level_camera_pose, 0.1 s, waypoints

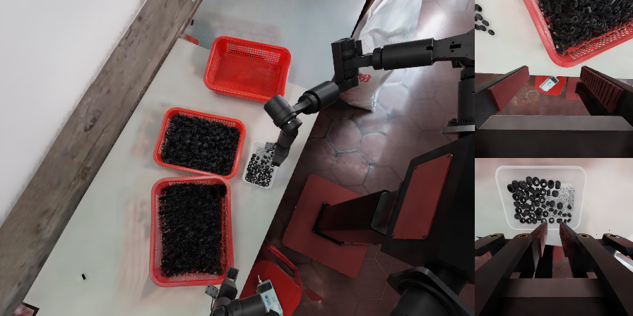R 153 1140 284, 0 100 0, 30 0 95, 22. L -40 1061 -171, -3 100 3, 39 -2 92, 86. Camera 1245, 0 97 24, 100 0 0
R538785321500600500530500595022 L490765207497600503539498592086

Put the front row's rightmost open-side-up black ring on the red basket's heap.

R535789320500600500532500595024 L491765207
